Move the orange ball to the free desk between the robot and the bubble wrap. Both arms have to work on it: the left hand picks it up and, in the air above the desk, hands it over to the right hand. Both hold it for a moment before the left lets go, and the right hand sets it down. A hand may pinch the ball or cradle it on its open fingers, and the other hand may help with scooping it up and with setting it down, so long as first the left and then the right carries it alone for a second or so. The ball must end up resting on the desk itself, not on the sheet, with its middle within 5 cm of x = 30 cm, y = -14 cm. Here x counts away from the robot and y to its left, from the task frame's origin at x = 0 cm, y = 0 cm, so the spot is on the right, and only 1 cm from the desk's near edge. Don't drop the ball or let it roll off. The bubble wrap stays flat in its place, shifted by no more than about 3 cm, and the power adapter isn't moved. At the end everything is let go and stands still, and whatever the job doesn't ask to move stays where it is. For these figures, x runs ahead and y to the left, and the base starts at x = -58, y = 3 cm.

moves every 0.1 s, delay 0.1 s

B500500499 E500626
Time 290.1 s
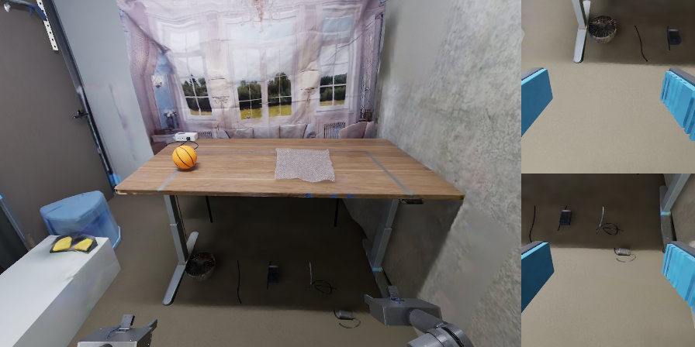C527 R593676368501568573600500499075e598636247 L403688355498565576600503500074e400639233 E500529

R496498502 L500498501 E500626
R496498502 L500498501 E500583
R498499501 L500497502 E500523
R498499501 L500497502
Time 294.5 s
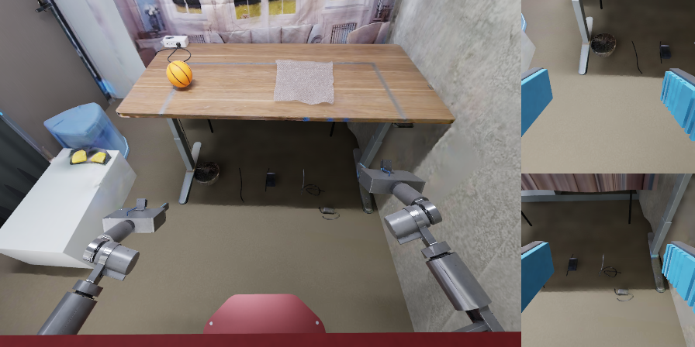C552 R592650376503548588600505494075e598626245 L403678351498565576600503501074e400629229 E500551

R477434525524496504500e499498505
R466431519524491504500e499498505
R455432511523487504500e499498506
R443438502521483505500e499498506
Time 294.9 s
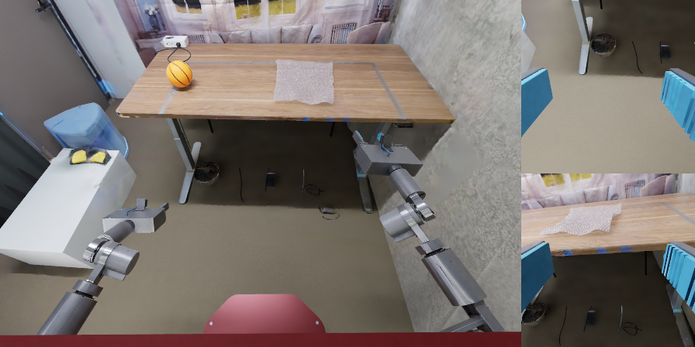C552 R581621385493514599599512506075e598626247 L403678351498565576600503501074e400629229 E500551

R434448493518480504500e499498506
R428459484514477502500e499498506
R426473476509475500500e500498506
R428486470505474500500e501497506
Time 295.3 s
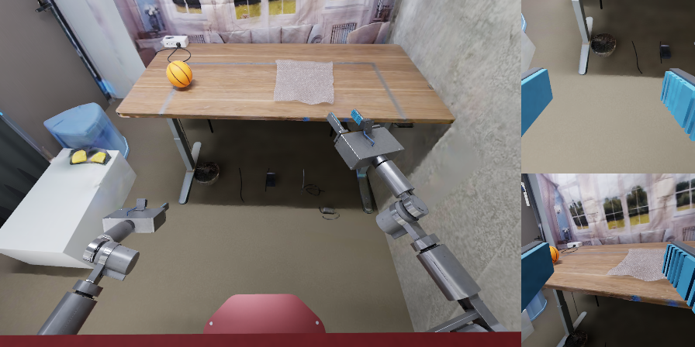C552 R552601381462490592591514539075e597625250 L403678351498565576600503501074e400629229 E500551

R432499466502475497500e499498505
R439508465498477497500e499498505
R449516466496480495500e499498504
R459519469495483495500e499498503
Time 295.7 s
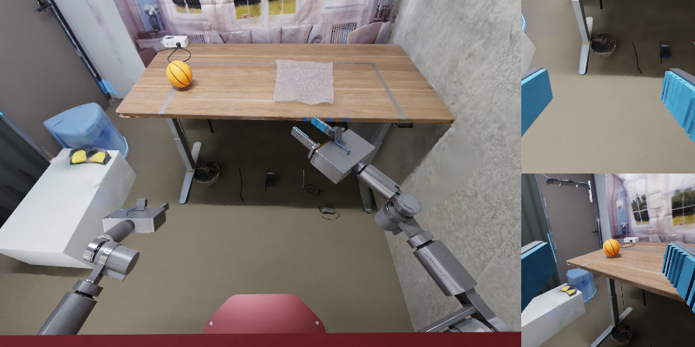C552 R524602367432491573572512569075e597624252 L403678351498565576600503501074e400629229 E500551

R469519474495486495500e500498503
R479516480496490496500e500499503
R489509489498495497500e500499501
R496503496e499499501
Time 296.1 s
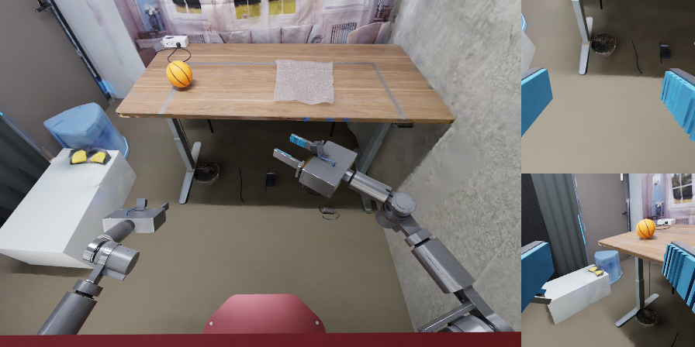C552 R513609357420500559559513580075e597624253 L403678351498565576600503501074e400629229 E500551

hold
hold
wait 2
R499500498499499500500 L501495499500502500500
R497500496499498499500 L502490498500505500500
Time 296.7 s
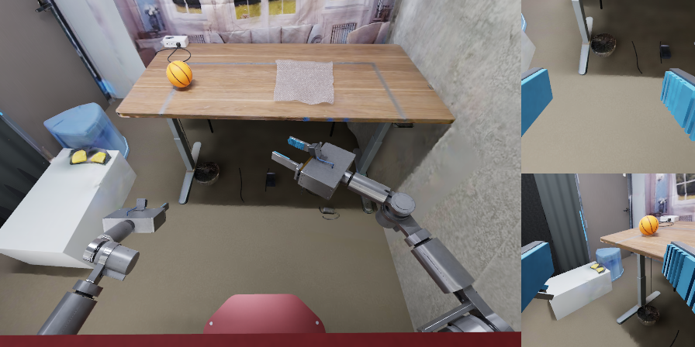C552 R512610356419501558558513580075e597624253 L403678351498565576600502500074e398629229 E500551

R495501492500497496500 L503482495500510500500
R494501488500496495500 L504475492500513499500
R492502484499496494500 L505468489500518499500
R490503481498495492500 L507463488501522499500
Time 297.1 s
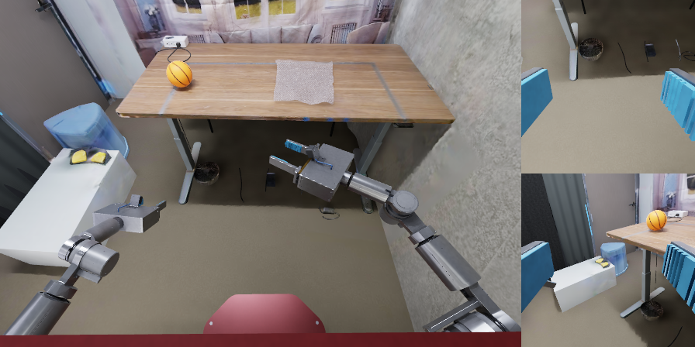C552 R509610352416506554555512583075e601623255 L405668349512565575599501484074e383624229 E500552

R489503479499493490500 L508458486501524499500
R488503477499493490500 L508455485500526499500
R486503475499492490500 L508453484500529499500
R486503474499492489500 L508452483500530499500
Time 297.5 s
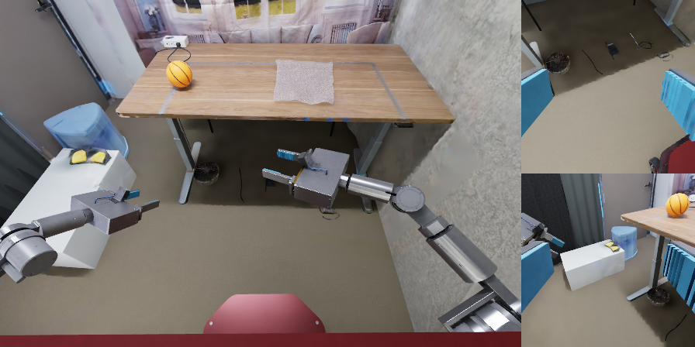C552 R504611342413519545547508588075e607619260 L408651342540564566585500448074e353603233 E500552

R486503473499492488500 L508452483500530498500
R485504473499491488500 L507450482500531498500e487444523
R485503474498491489500 L511444480501535496500e500483519
R486502474498492489500 L517436479502539494500e508503526
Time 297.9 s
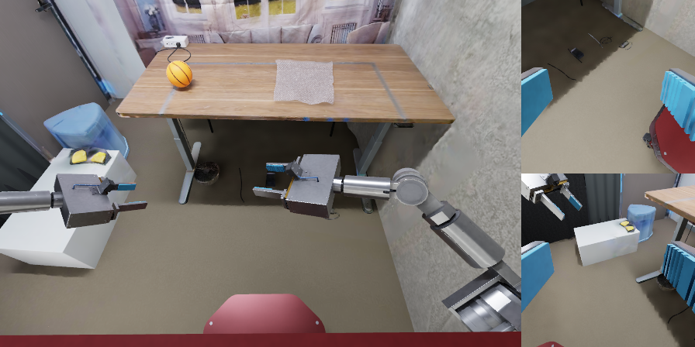C552 R497613331412535533537503593075e609614267 L410637335562565544559499419074e338574245 E500552

R486502474499492489500 L518445480502536493500
R486502475499492490500 L513463484501529496500
R488502478499493492500 L510481486501525498500
R489502480499494492500 L508487488501523498500
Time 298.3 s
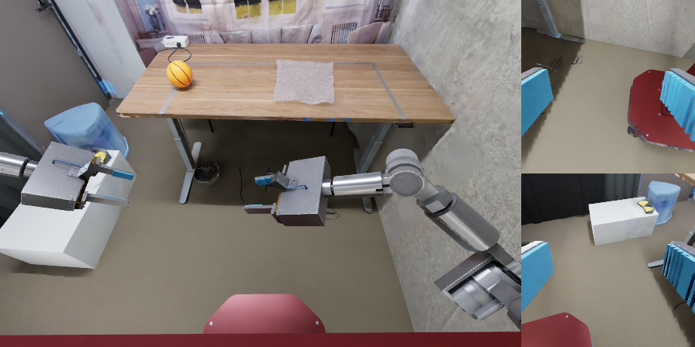C552 R491614320415549522526501597075e605609275 L415618327580559510513499401074e343576258 E500552

R491501484499495493500 L506494489500519499500
R492500486499495495500 L506497492501515499500
R494501490499497496500 L504499494501510499500
R496500494500498497500 L502499496500507500500
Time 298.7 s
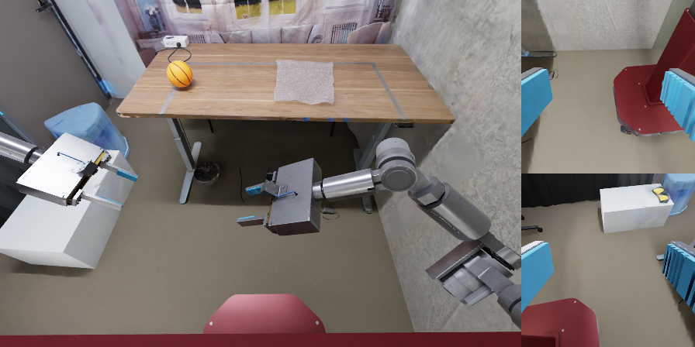C552 R487615313419556515519501598075e601605280 L418616323581557489487500401074e350577269 E500552

R498499498 L501500499500504500500
hold
hold
hold
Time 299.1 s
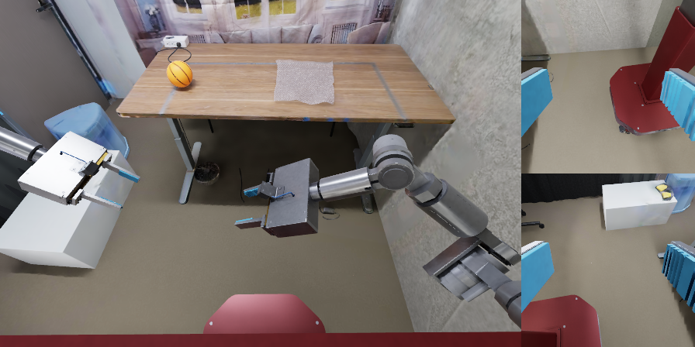C552 R487615312420558514518501598075e600604282 L418616322581557486483500402074e352577272 E500552

B505501500
B510503500
B514504500
B517505499
B518506499
B518506500
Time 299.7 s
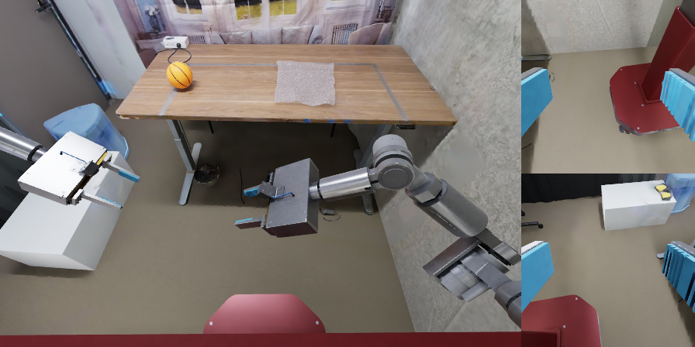C552 R487615312420558514518501598075e600604282 L418616322581557486483500402074e352577271 E500552

B518506500
B517506499
B517506499
B517506499
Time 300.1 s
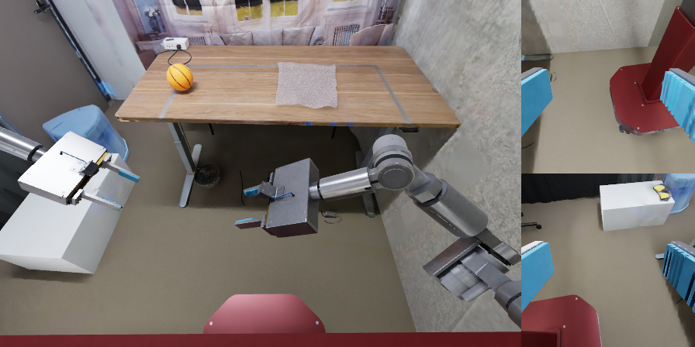C552 R487615312420558514518501598075e600604282 L418616322581557486483500402074e352577271 E500552

B517506500
B518506500
B518506499
B518506499
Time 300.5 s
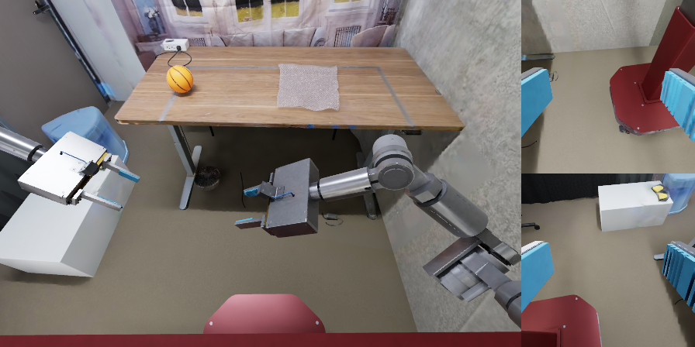C552 R487615312420558514518501598075e600604282 L418616322581557486482500402074e352577271 E500552

B517506500
B517506500
B517506500
B517506499
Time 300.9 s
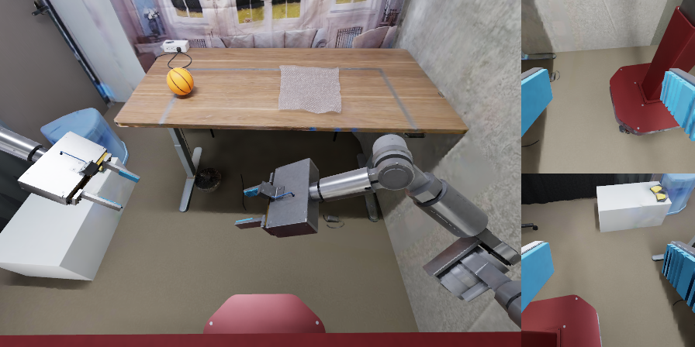C552 R487615312420558514518501598075e600604282 L418616322581557486482500402074e352577271 E500552

B518506499
B518506500
B518506500
B517506499
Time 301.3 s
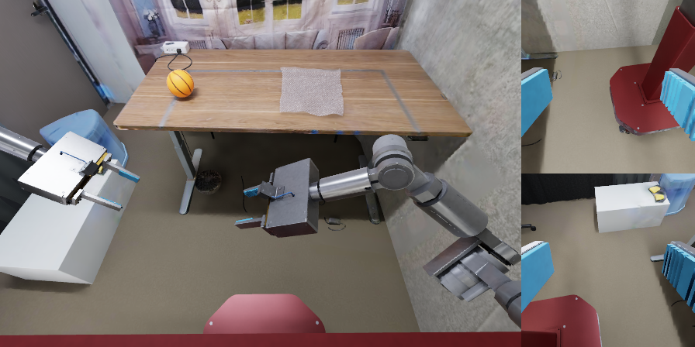C552 R487615312420558514518501598075e600604282 L418616322581557486482500402074e352577271 E500552

B517506500
B517506500
B517506500
B518506499
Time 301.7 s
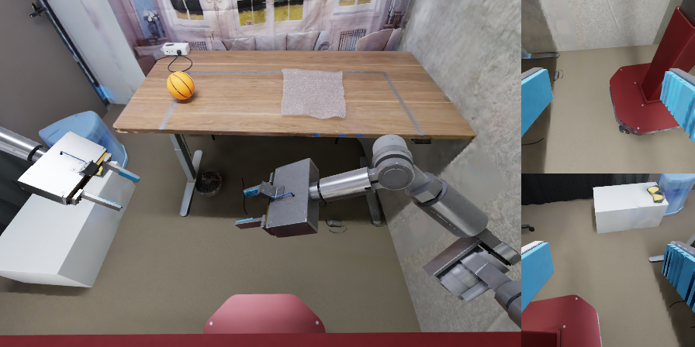C552 R487615312420558514518501598075e600604282 L418616322581557486482500402074e352577271 E500552

B518506499
B518506499
B517506500
B517506500
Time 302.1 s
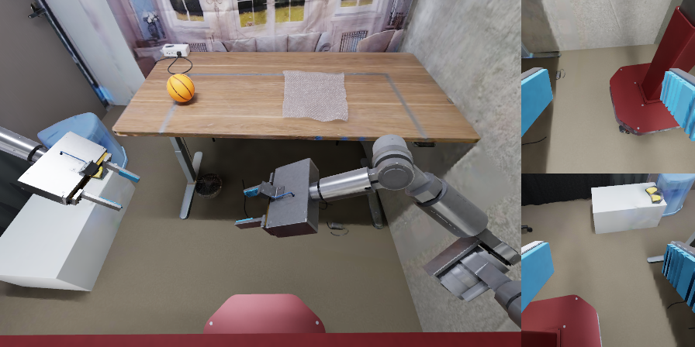C552 R487615312420558514518501598075e600604282 L418616322581557486482500402074e352577271 E500552

B517506499
B517506499
B518506500
B518506500
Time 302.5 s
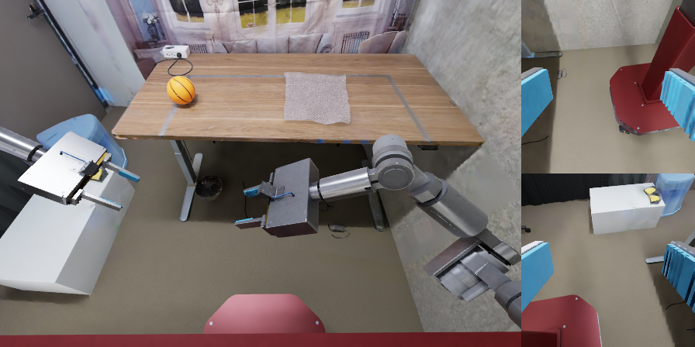C552 R487615312420558514518501598075e600604282 L418616322581557486482500402074e352577271 E500552

B518506500
B518506499
B517506499
B517506500
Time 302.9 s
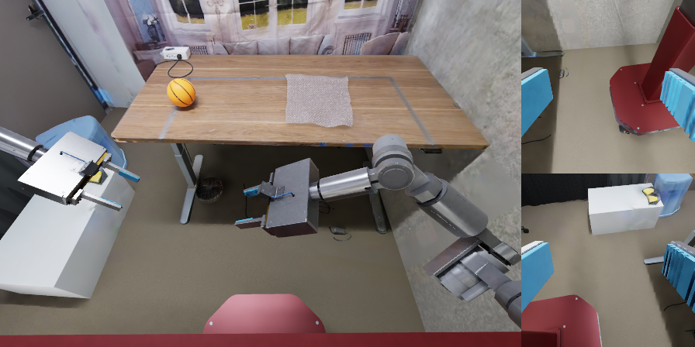C552 R487615312420558514518501598075e600604282 L418616322581557486482500402074e352577271 E500552

B517506500
B517505499
B517505499
B518506500
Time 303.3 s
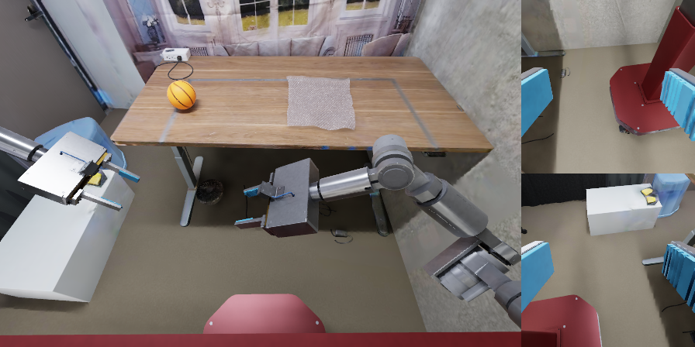C552 R487615312420558514518501598075e600604282 L418616322581557486482500402074e352577271 E500552

B518506500
B518506499
B518506499
B517506500
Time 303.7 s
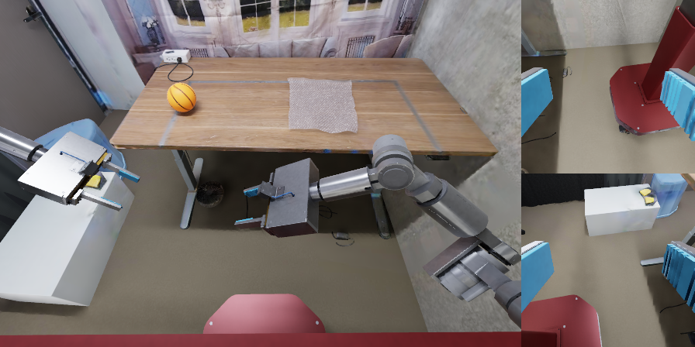C552 R487615312420558514518501598075e600604282 L418616322581557486482500402074e352577271 E500552

B517506500
B517506500
B517506499
B517506499
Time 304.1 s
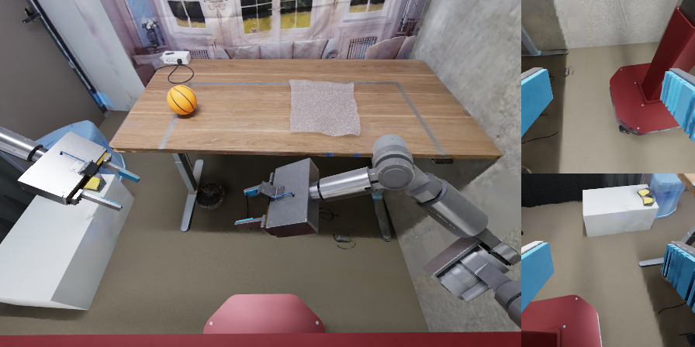C552 R487615312420558514518501598075e600604282 L418616322581557486482500402074e352577271 E500552

B517506500
B518506500
B518506499
B518506499
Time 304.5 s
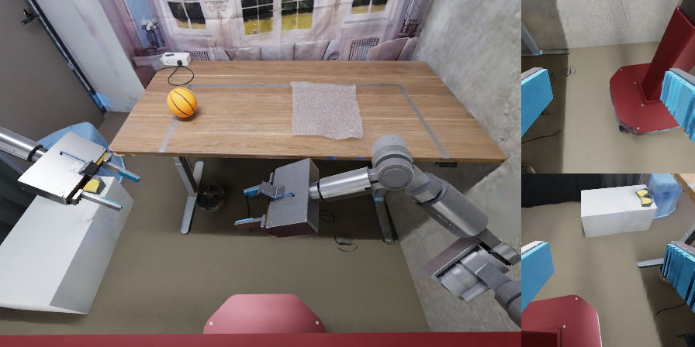C552 R487615312420558514518501598075e600604282 L418616322581557486482500402074e352577271 E500552

B518506500
B517506500
B517506500
B517506500
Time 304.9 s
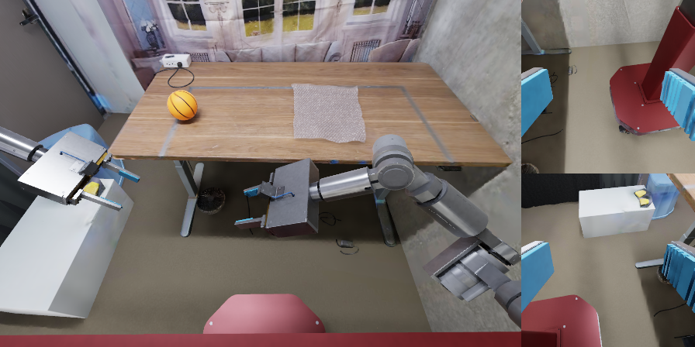C552 R487615312420558514518501598075e600604282 L418616322581557486482500402074e352577271 E500552

B517506499
B518506499
B518506500
B518506500
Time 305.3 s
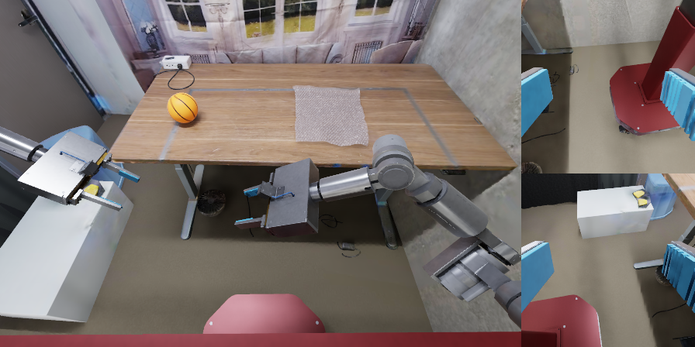C552 R487615312420558514518501598075e600604282 L418616322581557486482500402074e352577271 E500552

B517506499
B517506499
B517506499
B517506500
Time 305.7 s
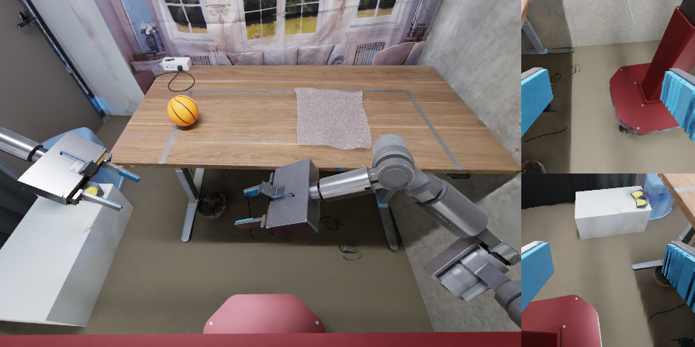C552 R487615312420558514518501598075e600604282 L418616322581557486482500402074e352577271 E500552

B518506500
B518506500
B518506500
B517506499
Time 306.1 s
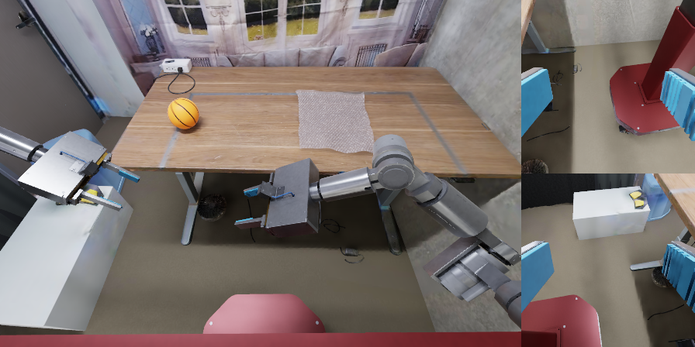C552 R487615312420558514518501598075e600604282 L418616322581557486482500402074e352577271 E500552

B517506499
B517506499
B517506500
B518506500
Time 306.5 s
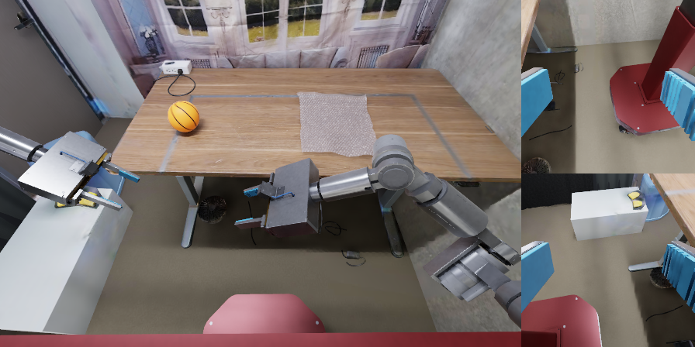C552 R487615312420558514518501598075e600604282 L418616322581557486482500402074e352577271 E500552

B518506499
B518506499
B517506500
B517506500
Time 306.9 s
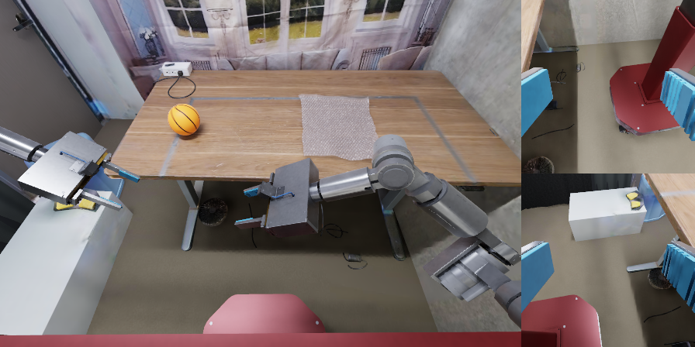C552 R487615312420558514518501598075e600604282 L418616322581557486482500402074e352577271 E500552

B517505500
B517505499
B518506499
B518506499
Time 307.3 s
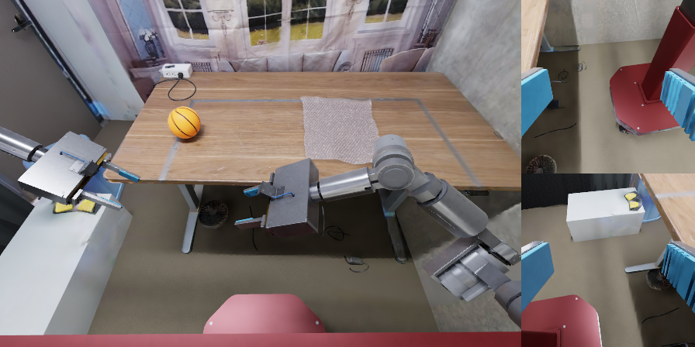C552 R487615312420558514518501598075e600604282 L418616322581557485482500402074e352577271 E500552

B518506500
B518506500
B517506499
B517506499
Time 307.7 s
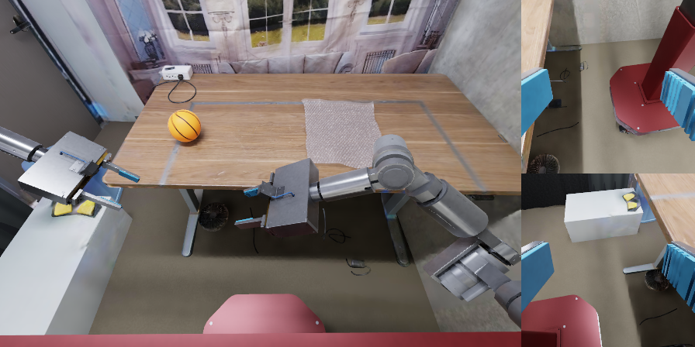C552 R487615312420558514518501598075e600604282 L418616322581557485482500402074e352577271 E500552

B517506500
B517506500
B517506499
B518506499
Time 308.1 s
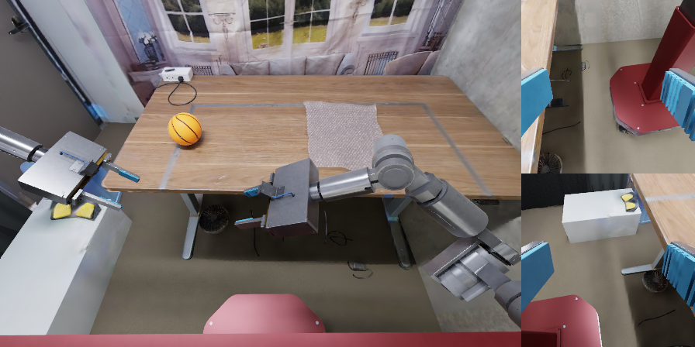C552 R487615312420558514518501598075e600604282 L418616322581557485482500402074e352577271 E500552

B518506500
B518506500
B518506499
B517506499
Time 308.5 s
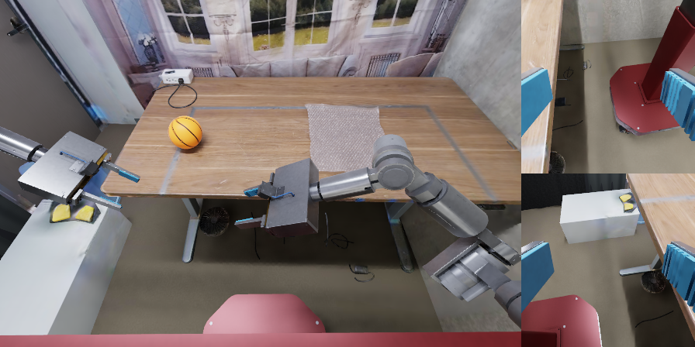C552 R487615312420558514518501598075e600604282 L418616322581557485482500402074e352577271 E500552

B517506499
B517506500
B517506500
B517506500
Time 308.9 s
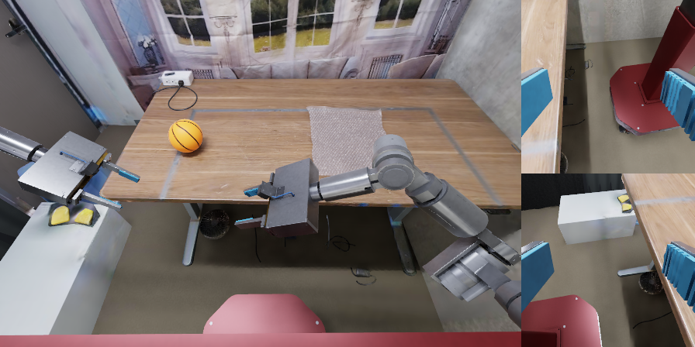C552 R487615312420558514518501598075e600604282 L418616322581557485482500402074e352577271 E500552

B517506499
B518506499
B518506500
B518506500
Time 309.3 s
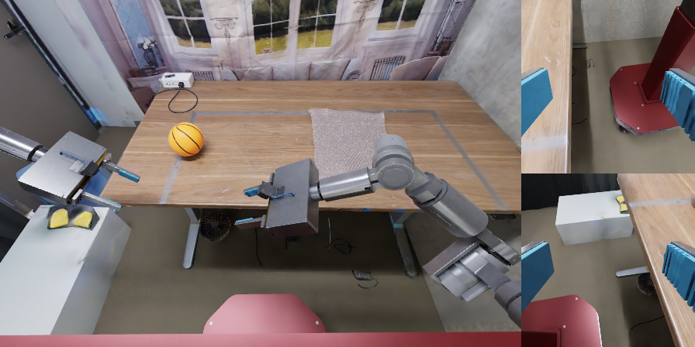C552 R487615312420558514518501598075e600604282 L418616322581557485482500402074e352577271 E500552

B518506499
B517506499
B517506500
B517506500
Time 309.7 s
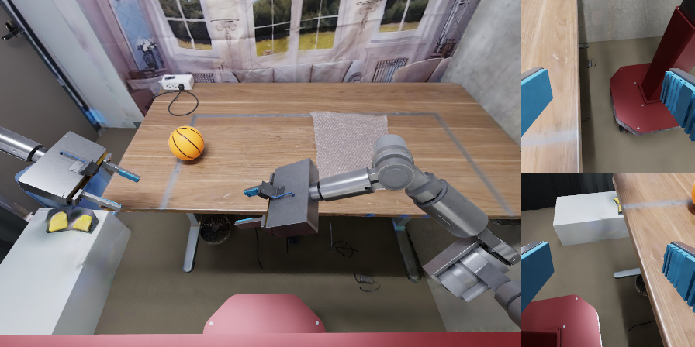C552 R487615312420558514518501598075e600604282 L418616322581557485482500402074e352577271 E500552

B517506500
B518506499
B518506499
B518506500
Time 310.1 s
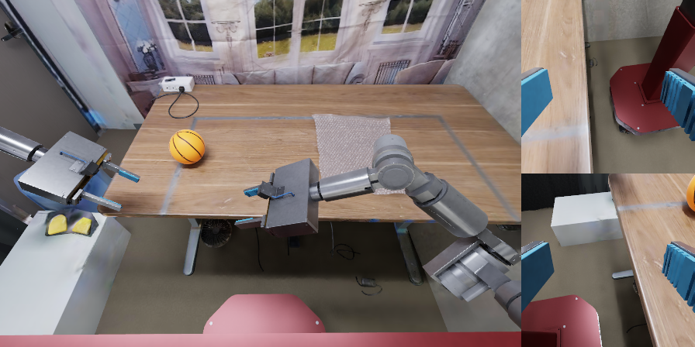C552 R487615312420558514518501598075e600604282 L418616322581557485482500402074e352577271 E500552

B517506500
B517506499
B517506499
B517506500
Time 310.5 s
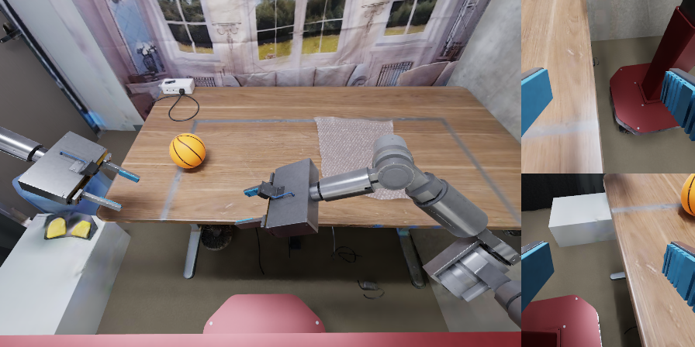C552 R487615312420558514518501598075e600604282 L418616322581557485482500402074e352577271 E500552

B518506500
B518506499
B518505499
B517505500
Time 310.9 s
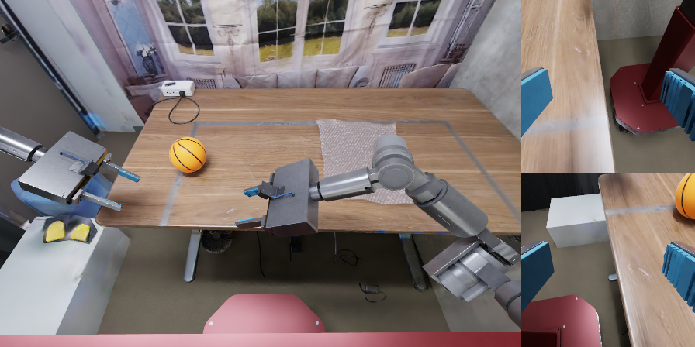C552 R487615312420558514518501598075e600604282 L418616322581557485482500402074e352577271 E500552

B517506500
B517506499
B517506499
B518506500
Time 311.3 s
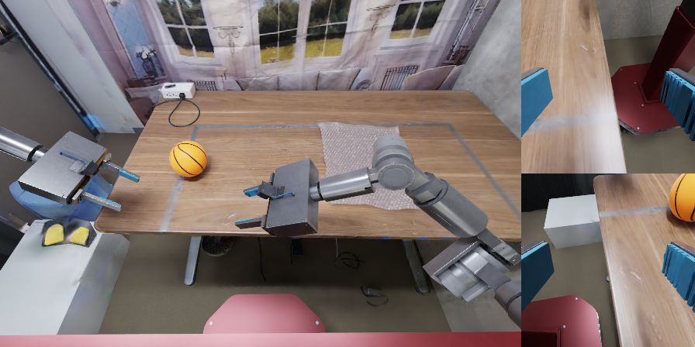C552 R487615312420558514518501598075e600604282 L418616322581557485482500402074e352577271 E500552

B518506500
B518506499
B517506500
B517506500
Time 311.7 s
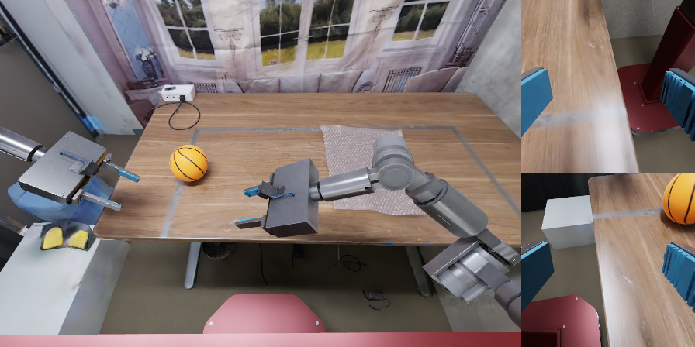C552 R487615312420558514518501598075e600604282 L418616322581557485482500402074e352577271 E500552

B517506499
B517506499
B518506499
B518506500
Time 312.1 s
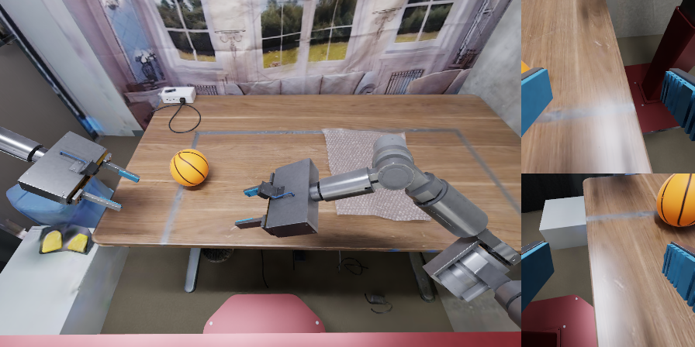C552 R487615312420558514518501598075e600604282 L418616322581557485482500402074e352577271 E500552

B518506500
B517506499
B517506499
B517506500
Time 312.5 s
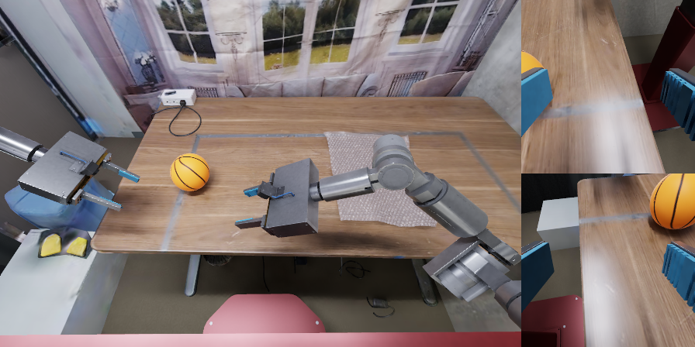C552 R487615312420558514518501598075e600604282 L418616322581557485482500402074e352577271 E500552

B517506500
B518506500
B518506499
B518506499
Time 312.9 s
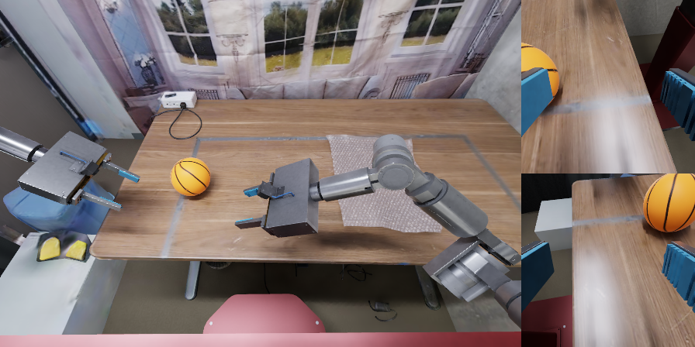C552 R487615312420558514518501598075e600604282 L418616322581557485482500402074e352577271 E500552

B517506500
B517506500
B517506499
B517506499
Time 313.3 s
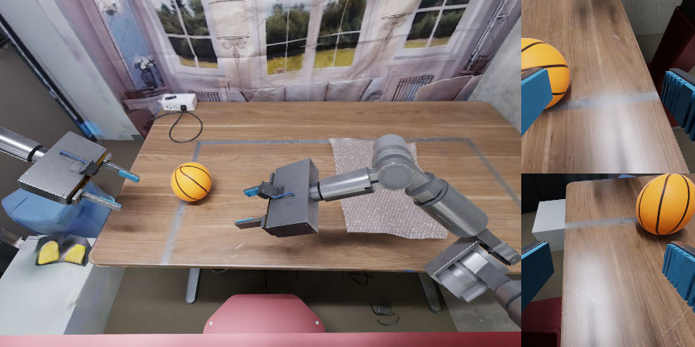C552 R487615312420558514518501598075e600604282 L418616322581557485482500402074e352577271 E500552

B518506500
B518506500
B518506499
B517506499
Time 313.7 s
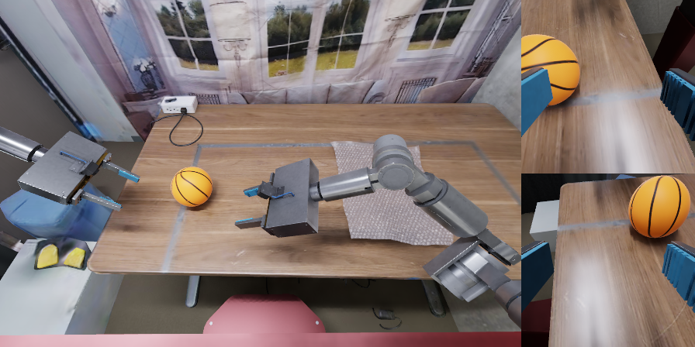C552 R487615312420558514518501598075e600604282 L418616322581557485482500402074e352577271 E500552

B517506499
B517506500
B517506500
B518506500
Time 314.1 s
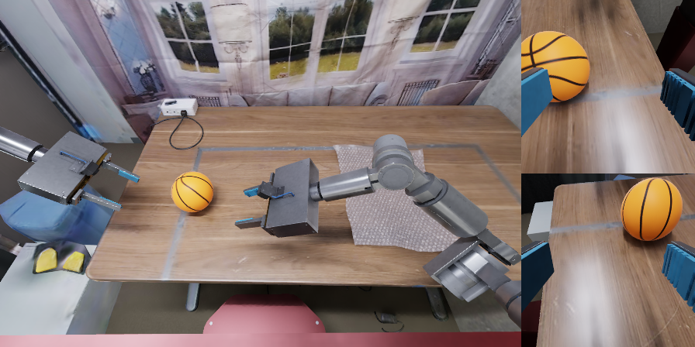C552 R487615312420558514518501598075e600604282 L418616322581557485482500402074e352577271 E500552

B518506499
B518506499
B517506500
B517506500
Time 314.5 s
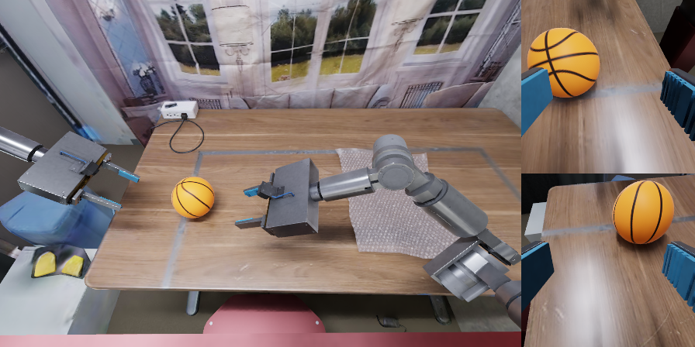C552 R487615312420558514518501598075e600604282 L418616322581557485482500402074e352577271 E500552

B517506500
B517506500
B518506499
B518506499
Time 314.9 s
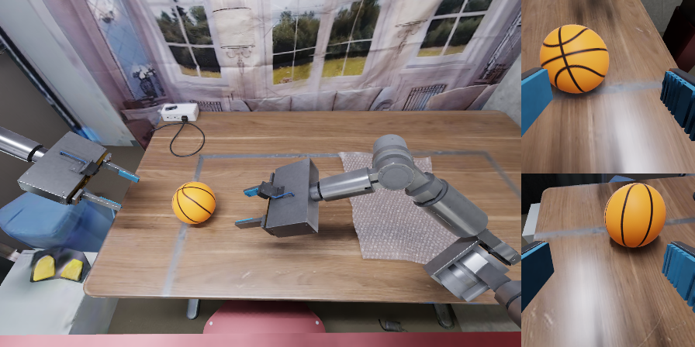C552 R487615312420558514518501598075e600604282 L418616322581557485482500402074e352577271 E500552

B518506500
B517506500
B517506499
B517505499
